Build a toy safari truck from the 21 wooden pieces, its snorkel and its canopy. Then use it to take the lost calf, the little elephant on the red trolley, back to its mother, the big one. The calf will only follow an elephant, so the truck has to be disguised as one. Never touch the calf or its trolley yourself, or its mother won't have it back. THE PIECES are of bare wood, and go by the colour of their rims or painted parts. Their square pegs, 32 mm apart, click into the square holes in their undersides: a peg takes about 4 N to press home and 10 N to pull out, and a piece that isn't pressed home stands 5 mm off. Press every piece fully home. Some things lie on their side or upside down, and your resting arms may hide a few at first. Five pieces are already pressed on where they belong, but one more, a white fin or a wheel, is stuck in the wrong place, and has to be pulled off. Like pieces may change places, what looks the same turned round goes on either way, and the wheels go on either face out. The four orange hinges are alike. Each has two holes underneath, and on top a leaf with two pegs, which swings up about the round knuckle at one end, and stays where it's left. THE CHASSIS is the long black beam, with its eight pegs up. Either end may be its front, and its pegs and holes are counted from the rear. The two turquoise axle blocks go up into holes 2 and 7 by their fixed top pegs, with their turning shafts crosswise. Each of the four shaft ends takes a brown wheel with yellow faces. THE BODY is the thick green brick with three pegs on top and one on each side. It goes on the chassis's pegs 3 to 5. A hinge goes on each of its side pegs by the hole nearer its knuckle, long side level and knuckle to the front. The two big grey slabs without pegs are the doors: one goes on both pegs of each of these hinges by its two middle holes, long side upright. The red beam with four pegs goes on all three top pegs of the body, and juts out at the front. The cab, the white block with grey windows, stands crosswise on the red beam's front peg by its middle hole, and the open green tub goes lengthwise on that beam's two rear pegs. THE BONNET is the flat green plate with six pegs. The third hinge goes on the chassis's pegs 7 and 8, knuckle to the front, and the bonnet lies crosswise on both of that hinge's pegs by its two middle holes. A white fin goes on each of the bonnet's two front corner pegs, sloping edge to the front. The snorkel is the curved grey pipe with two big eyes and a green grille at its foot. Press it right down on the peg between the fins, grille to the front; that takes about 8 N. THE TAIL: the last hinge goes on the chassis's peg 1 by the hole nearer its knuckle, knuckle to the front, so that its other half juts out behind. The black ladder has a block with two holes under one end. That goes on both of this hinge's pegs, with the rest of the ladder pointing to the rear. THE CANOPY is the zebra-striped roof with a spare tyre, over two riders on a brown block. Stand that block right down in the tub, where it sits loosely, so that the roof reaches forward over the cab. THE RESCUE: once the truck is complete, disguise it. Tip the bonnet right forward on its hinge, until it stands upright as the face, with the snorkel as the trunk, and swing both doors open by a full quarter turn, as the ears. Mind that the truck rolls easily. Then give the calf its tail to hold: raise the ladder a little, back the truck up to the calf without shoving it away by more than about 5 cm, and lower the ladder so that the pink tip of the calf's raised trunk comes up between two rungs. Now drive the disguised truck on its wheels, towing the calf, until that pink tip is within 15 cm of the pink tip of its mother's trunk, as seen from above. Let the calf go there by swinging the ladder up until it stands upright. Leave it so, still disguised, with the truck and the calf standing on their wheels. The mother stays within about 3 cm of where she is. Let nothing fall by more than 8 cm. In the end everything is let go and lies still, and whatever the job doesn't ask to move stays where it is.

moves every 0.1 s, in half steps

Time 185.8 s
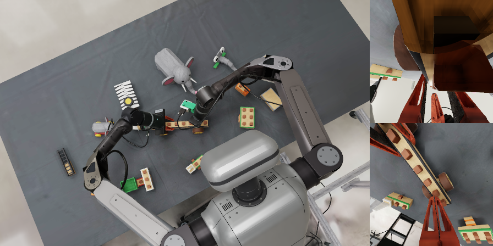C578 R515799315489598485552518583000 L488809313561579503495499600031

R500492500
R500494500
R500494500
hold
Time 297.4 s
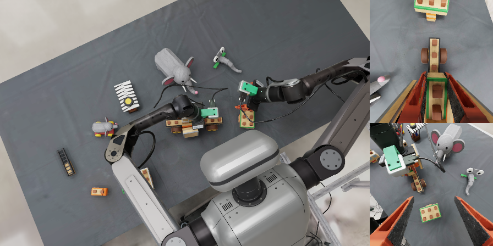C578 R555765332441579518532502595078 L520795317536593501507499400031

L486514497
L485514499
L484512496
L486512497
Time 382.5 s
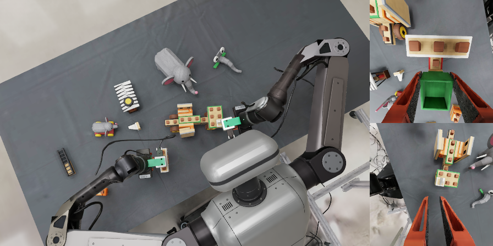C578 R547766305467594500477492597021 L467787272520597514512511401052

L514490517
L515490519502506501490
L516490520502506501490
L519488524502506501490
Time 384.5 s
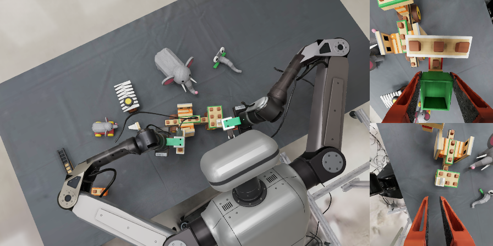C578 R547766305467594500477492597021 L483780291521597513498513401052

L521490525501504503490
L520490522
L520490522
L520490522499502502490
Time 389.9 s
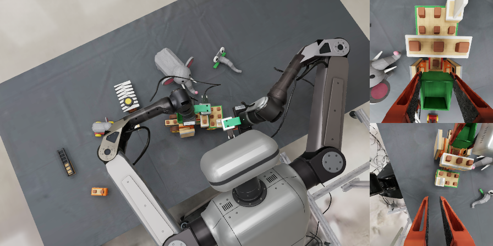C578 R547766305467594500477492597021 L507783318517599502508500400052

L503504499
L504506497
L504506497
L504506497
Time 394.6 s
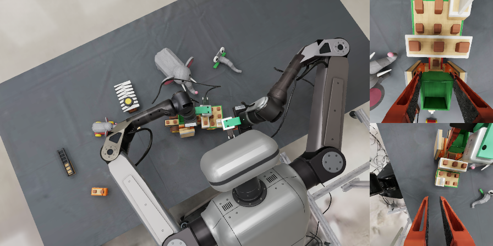C578 R547766305467594500477492597021 L508789318517599502510501401053

L499500502500500500515
L501500498497500501511
hold
hold
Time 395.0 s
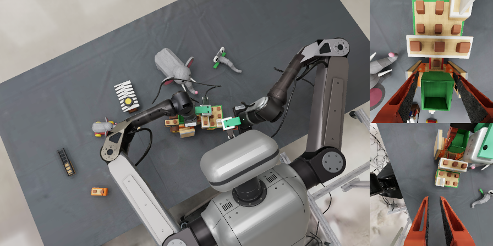C578 R547766305467594500477492597021 L508789318517598503510501401065

hold
hold
L499488497
L496476498
L493470501
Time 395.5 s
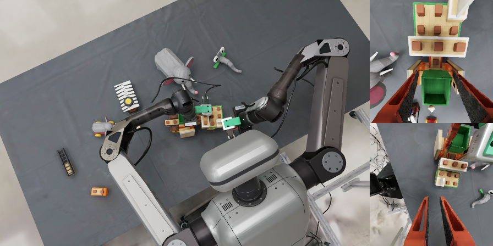C578 R547766305467594500477492597021 L508786318517599502510500401065

L491472500502502501500
L489472499504504500500
L488470498504504500500
L488470498504504500500
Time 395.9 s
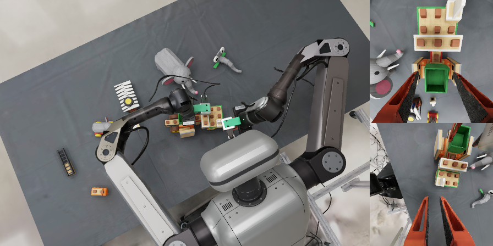C578 R547766305467594500477492597021 L506780318516599504509502400065

L488472498504506502500
L481482497504504502486
L472492497504500500486
L467496494503500499491
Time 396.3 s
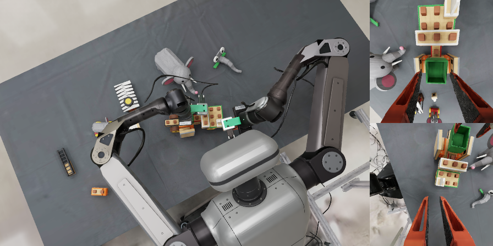C578 R547766305467594500477492597021 L502777318516599505507504400052

L466496495
L468498496503500499500
L468496496
L468496496504498500500
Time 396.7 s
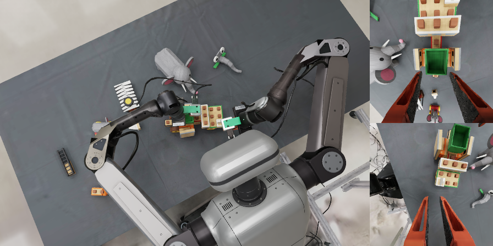C578 R547766305467594500477492597021 L496777317516598507507506400052

L479496498
L479500498
L476502498501498498500
L470504497
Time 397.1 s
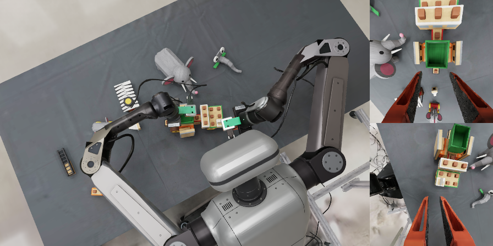C578 R547766305467594500477492597021 L492777317516598508508507401052

L465506497501496498500
L468506496501494498500
L468508496
L468508496500496500500
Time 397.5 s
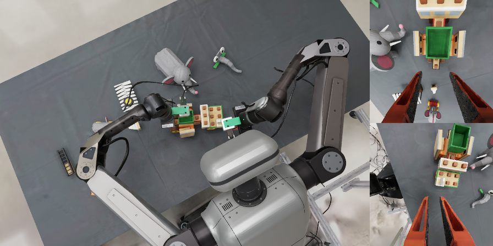C578 R547766305467594500477492597021 L486778316516598509511507401052

L474506497
L474508497500496500500
L471510498500494500500
L468512496501494498500
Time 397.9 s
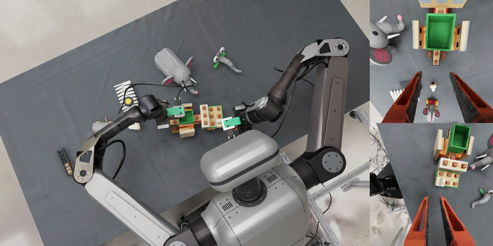C578 R547766305467594500477492597021 L481779315516598509514507401052

L468510496501494498500
L465510497500494500500
L467510498500494500500
L468510496500494500500
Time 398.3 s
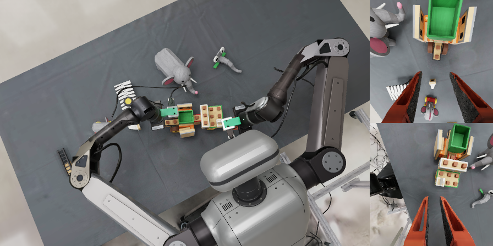C578 R547766305467594500477492597021 L475781315516598510517507402052

L472508497
L473510499500494500500
L471512498499494497500
L470514497499494497500
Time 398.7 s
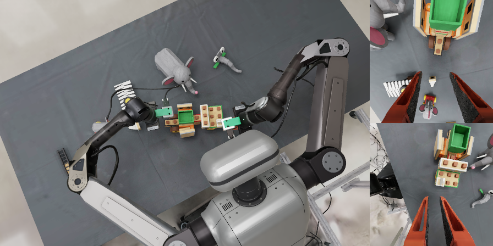C578 R547766305467594500477492597021 L470782315516598510521507402052

L468514496498492499500
L470514497500494500500
L471514496500494500500
L468512496498494499500
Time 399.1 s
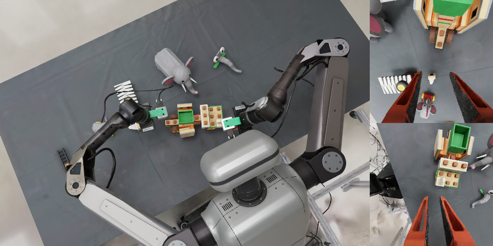C578 R547766305467594500477492597021 L466784314516598510524506403052

L474510497
L474512497500494500500
L475514496498494499500
L471516496498492499500
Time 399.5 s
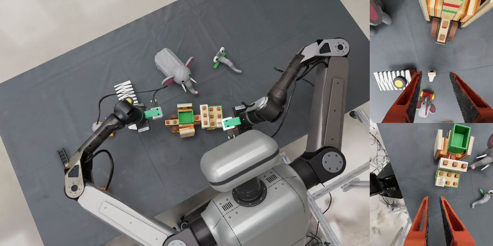C578 R547766305467594500477492597021 L460787314515598510528505404052

L470516497500492500500
L472516497
L471516496498494499500
L472514497498494499500
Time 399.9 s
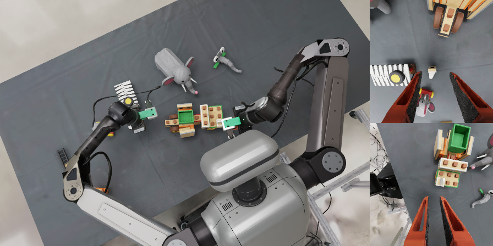C578 R547766305467594500477492597021 L455789313515598510532505405052

L474516497498494499500
L474520497
L474522497498494499500
L475520496497494501500
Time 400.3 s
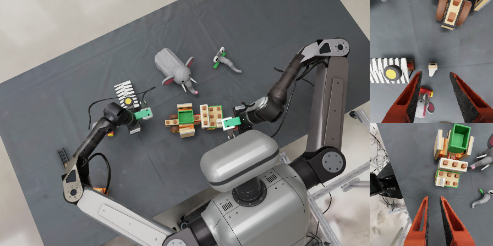C578 R547766305467594500477492597021 L450793313515598509535503406052

L476518498
L479516498500496500500
L483518498
L488518498498496499500
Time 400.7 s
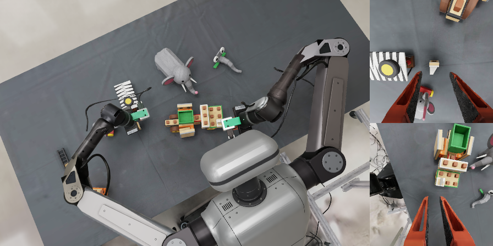C578 R547766305467594500477492597021 L447796313515599509537503407052

L489518499
L491516500
L496514500498500499500
L496512500
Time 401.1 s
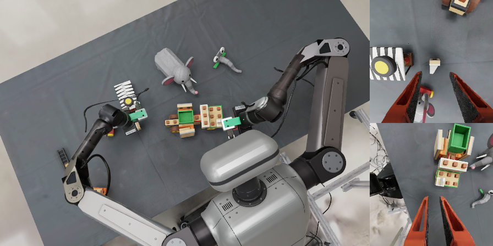C578 R547766305467594500477492597021 L445798312515599508539502408052

L496512500
L497512501
L498510499498500499500
L502508501
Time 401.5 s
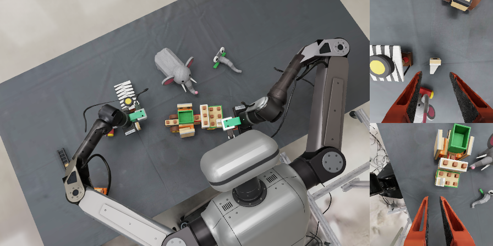C578 R547766305467594500477492597021 L444800313515599507539501408052

L502508501
L503510499
L503510499
L502508501
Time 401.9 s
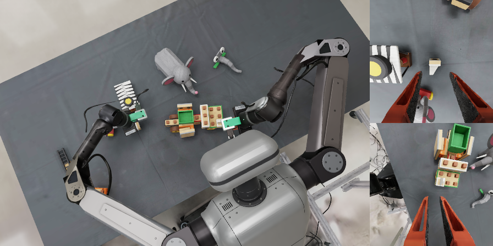C578 R547766305467594500477492597021 L444801312515599507539500408052

L504508502
L502508501
L502508501
L502508501
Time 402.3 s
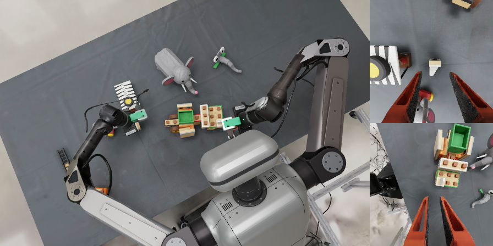C578 R547766305467594500477492597021 L444802312515599507539500408052

L504508502
L504508502
L502506501
L502506501
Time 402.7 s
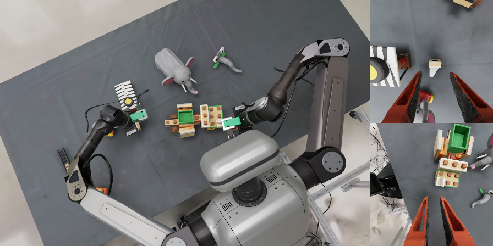C578 R547766305467594500477492597021 L444803313515599507539500408052

L502508501
L502506501
L502504501
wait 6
R496498500505492503500 L504512502
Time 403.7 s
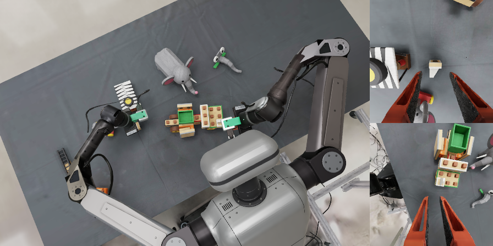C578 R547766305466594500477492597021 L445804313515599507539500408052

R490496502512482507500 L505524503
R491496500511484506500 L508522502
R488494498511486506500 L508522502
R482492499514482508500 L506524506
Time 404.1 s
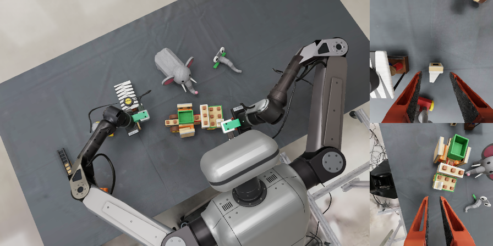C578 R545765305462592502467484593021 L446809313515599507539501408052

R479490498514480508500 L508528502499502502500
R475490496514480508500 L508526502
R472488497517480507500 L505522503
R472488494517480507500 L504520502
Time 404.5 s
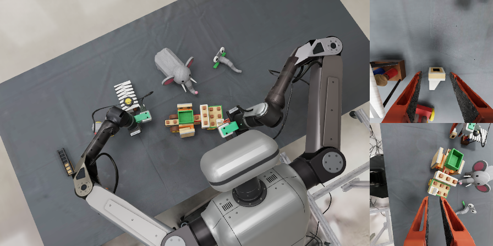C578 R540763305457590506457473586021 L447814314515599506538500407052

R471488496514482508500 L504516500
R471488496514482508500 L504512502
R470488497514484508500 L502510501
R474490497511486506500 L502508501
